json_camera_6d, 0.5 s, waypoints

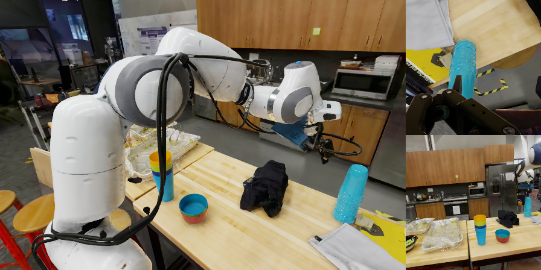R 390 75 743, 38 78 50, -29 -41 87, 87. Camera 706, -6 -89 -45
{"arm": {"position": [0.390, 0.075, 0.743], "rotation": [-0.876, 0.477, -0.070, -0.291, -0.407, 0.866], "gripper": 0.087}}

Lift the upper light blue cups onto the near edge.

{"arm": {"position": [0.511, 0.078, 0.726], "rotation": [-0.880, 0.466, 0.096, -0.134, -0.436, 0.890], "gripper": 0.087}}
